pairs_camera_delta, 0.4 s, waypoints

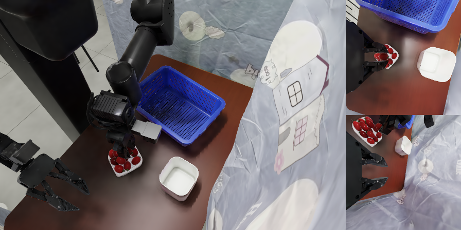R -254 233 592, 68 66 31, -38 68 -62, 40. L -157 128 766, 0 58 82, -32 77 -55, 27. Camera 803, 0 -57 -82

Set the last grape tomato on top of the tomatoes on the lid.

R: position x=+0 y=+0 z=+0 grip=-1 | L: position x=-5 y=+21 z=+39 rotation rx=+0.6 ry=+0.0 rz=+0.1 grip=-4
